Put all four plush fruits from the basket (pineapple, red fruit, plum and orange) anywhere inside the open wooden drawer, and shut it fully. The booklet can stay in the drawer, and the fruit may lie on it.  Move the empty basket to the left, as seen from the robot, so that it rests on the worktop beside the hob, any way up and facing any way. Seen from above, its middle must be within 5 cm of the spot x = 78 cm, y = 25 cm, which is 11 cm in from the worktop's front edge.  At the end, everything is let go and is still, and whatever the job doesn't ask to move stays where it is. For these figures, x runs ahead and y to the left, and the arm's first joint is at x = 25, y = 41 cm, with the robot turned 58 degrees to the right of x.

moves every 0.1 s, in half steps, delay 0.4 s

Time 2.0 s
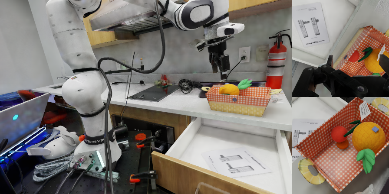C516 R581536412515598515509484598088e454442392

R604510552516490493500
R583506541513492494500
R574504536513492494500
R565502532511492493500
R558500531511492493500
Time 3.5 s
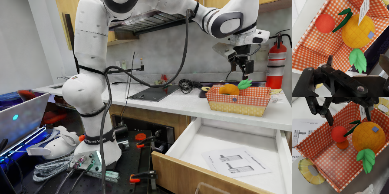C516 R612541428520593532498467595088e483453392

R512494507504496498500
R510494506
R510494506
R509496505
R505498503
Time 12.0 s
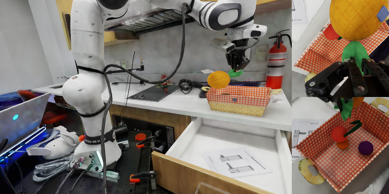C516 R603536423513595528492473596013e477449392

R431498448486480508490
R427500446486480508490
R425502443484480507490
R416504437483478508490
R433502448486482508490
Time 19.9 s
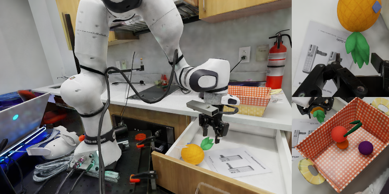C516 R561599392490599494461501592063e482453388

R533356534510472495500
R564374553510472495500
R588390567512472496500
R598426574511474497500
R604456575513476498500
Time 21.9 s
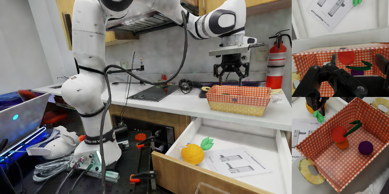C516 R594549415500600499428501570076e480451392

R538516526503492499500
R533516523503492499500
R529516518502492501500
R524516515502494501500
R522514514503494502500
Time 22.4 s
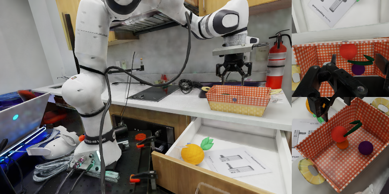C516 R597549417500600499427501568076e484453393

R519514514503494502500
R519514514503494502500
R518514513
R513512510
R507506507
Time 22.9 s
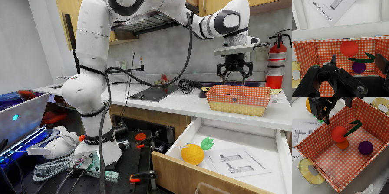C516 R599549418500600499426501567076e485454393

hold
R497496501
R496494500
R496496500
R494498499
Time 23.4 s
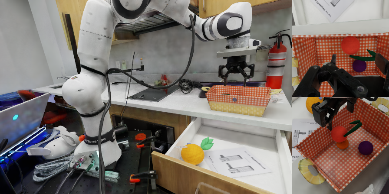C516 R602551420499600500424500565076e489457393

R494498499
R494498499
R494498499
R494498499
R494498499
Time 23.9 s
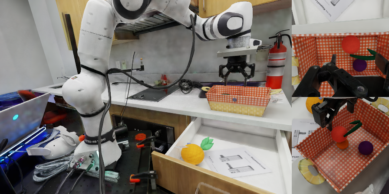C516 R602551420499600500424500565076e489457393

R494498499
R494500499
R496502500
hold
hold
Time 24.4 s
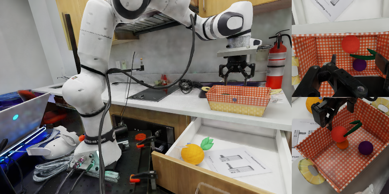C516 R602551420499600500424499565076e489457393

hold
hold
hold
R503510502495500501500
R503522502489500507500
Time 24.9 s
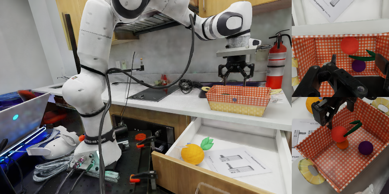C516 R601551420499600500424499565076e488456394

R506546501484500511500
R512568500479500515500
R520580498482502510500
R525582497487504506500
R525572494492506502500
R527558493494506499500
R531536495493506496500
R530530497494504494500
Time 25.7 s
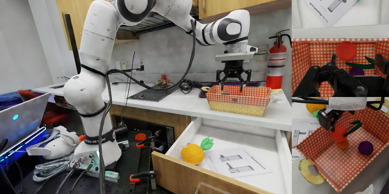C516 R599559421492600494422498563076e492459395

R528528496494504494500
R527530498494504494500
R525530497494504494500
R525532497494504494500
R524532496495504492500
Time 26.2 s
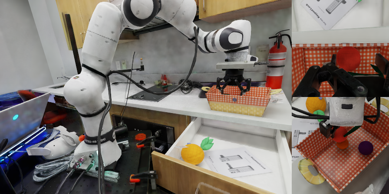C516 R598567420489599493423496563076e495462396

R523528497495504492500
R521526496494504494500
R519524495494504494500
R521520496494504494500
R520518498494504494500
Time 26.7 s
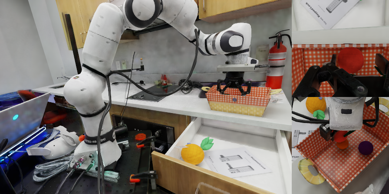C516 R599570420490599493423496563076e497463396

R520516498494504494460
R520514498494504494460
R520514498494504494460
R516512500496504495460
R512510503499502497460
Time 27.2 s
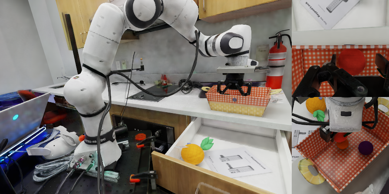C516 R599572420490599493423497563075e497464396

R508504502501502498460
R506500501500500500460
R506498501500500500460
R503498502500500500460
hold
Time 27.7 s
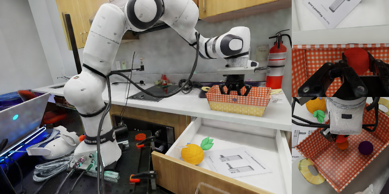C516 R601573419492599490424500565041e498465396

hold
hold
hold
hold
hold
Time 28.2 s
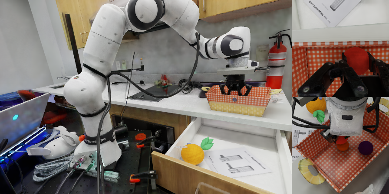C516 R602573419493599490424501565041e498465396

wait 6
R500472500
R502446504
R507402507
R506368509
R497350486
R484348465
R471386440
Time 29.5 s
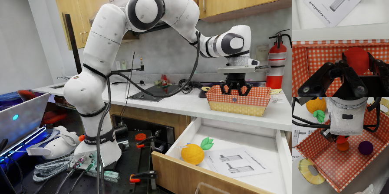C516 R602572420492599490424500565041e498465396

R459426426504496500490
R453460420506496501490
R442488418508496502490
R438502418508494502490
R438506418507494500490
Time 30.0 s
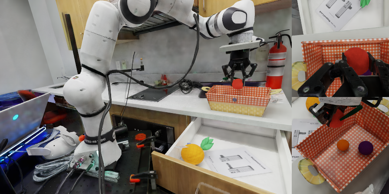C516 R603549416493599488425502566041e493460395

R444520423507494497490
R448532428508494495490
R450542432508496495490
R458560446508496495490
R464574459509496494490
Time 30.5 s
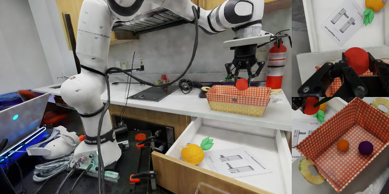C516 R596545397490599488425500566041e486455390

R469582470509494494490
R477588484509494494490
R484590492506496494490
R492596498506496494490
R498570499506496494490
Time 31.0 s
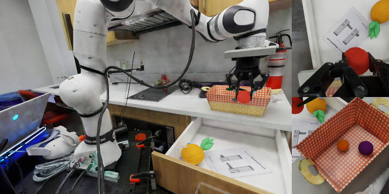C516 R589556385489599488425500566041e483453387

R503572499504496493490
R505574496502496492490
R505586496501498494490
R503566495501498494490
R504572493
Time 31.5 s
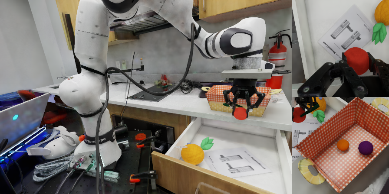C516 R586572383489599490425498566041e485455385

R506576494500498493490
R506586494499500495490
R504568493
R506572494499500495490
R509576494500500493490
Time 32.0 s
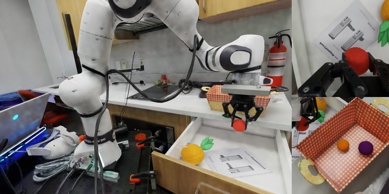C516 R586584384489599491424497565041e490458385

R509580494498500492490
R509566494497500493490
R508562495497500493490
R509550496499500495490
R512542496497500493490
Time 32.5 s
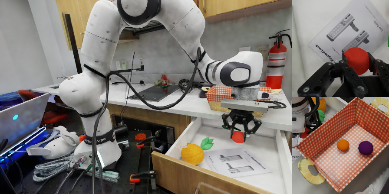C516 R586599384489599492424497565041e497464383

R513536494497502493490
R514532492497502493490
R516526493497500493490
R516518493497500493490
R516516493497500493490
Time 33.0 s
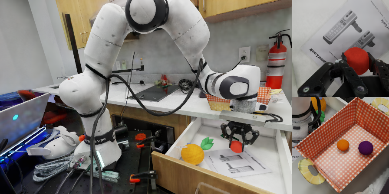C516 R585611384489599492424497564041e502469383

R516514493497500493490
R514516492497500493490
R514512492497500493490
R514510492497500493490
R514508492497500493490
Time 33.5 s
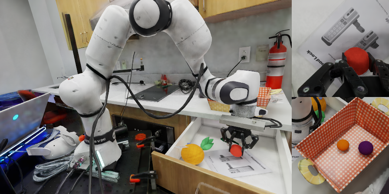C516 R585615384489599492424497565041e504472382

R514506492497500493526
R514504492497500493526
R514502492497500493526
R512500491497500493519
R512500491497500493510
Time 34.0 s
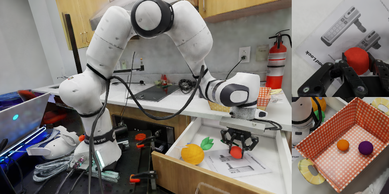C516 R585617384489599492424496565041e505473382

R509500494497500493500
R504500498
hold
R496500500
R494500499
